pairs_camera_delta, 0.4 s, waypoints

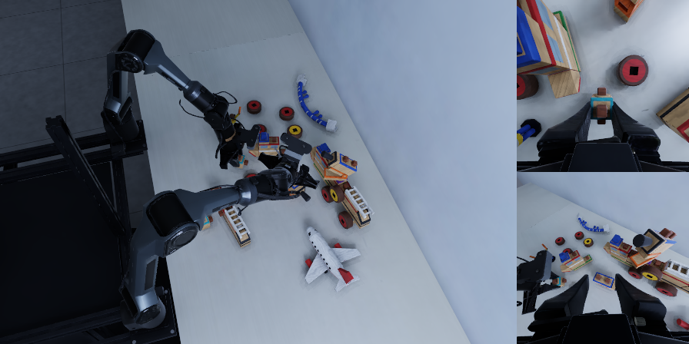R 96 -20 1152, 27 -20 94, 87 47 -15, 45. L -66 -40 1343, 22 58 78, -24 81 -53, 31. Camera 1129, 0 -56 -83

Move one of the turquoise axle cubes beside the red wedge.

R: position x=+0 y=+0 z=+0 rotation rx=-0.1 ry=+0.0 rz=-0.1 grip=+1 | L: position x=+9 y=+12 z=+5 rotation rx=-1.1 ry=+2.1 rz=-0.4 grip=-11
